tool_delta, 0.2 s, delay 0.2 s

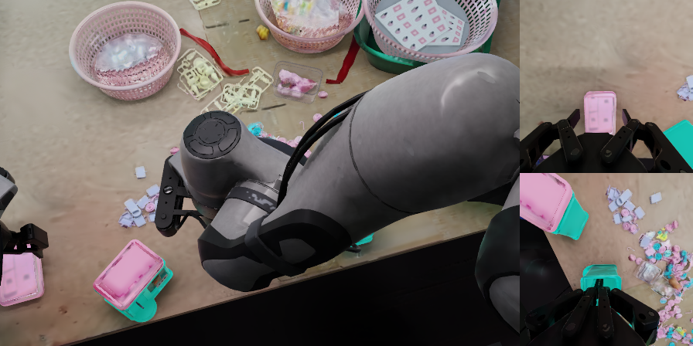R -57 892 305, -1 100 0, 9 0 100, 3. L -431 916 263, -1 100 1, 96 0 28, 88. Camera 955, 0 90 43, 100 0 0

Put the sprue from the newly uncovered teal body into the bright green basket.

R491501497500500500497 L475533450499498500501
